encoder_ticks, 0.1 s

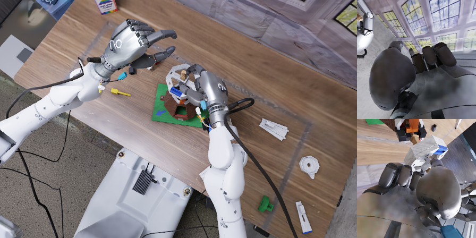R joints -38 -40 -24 -122 -4 -26 24, 577 -13 285, 4 76 -65, -100 4 -2, 23, tips -35 -150 236, -34 -183 238, -13 -152 139, 9 -147 136, 26 -157 126. L joints 41 39 26 -112 51 -4 25, 598 34 427, 74 -62 -26, 38 7 92, 24, tips -35 142 237, -34 174 237, -12 143 142, 9 141 144, 23 151 131. Camera 318 -134 956, 20 11 -97, 48 -88 0
1616,1589,1780,656,2001,1758,2327,23,-35,-150,236,-34,-183,238,-13,-152,139,9,-147,136,26,-157,126,2518,2494,2341,769,2630,2006,2333,24,-35,142,237,-34,174,237,-12,143,142,9,141,144,23,151,131

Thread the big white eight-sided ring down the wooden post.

1609,1588,1776,664,1998,1768,2321,0,-35,-150,236,-34,-183,238,-13,-152,139,9,-147,136,26,-157,126,2518,2494,2341,769,2630,2006,2333,23,-35,142,237,-34,173,236,-12,144,142,9,141,144,23,151,131
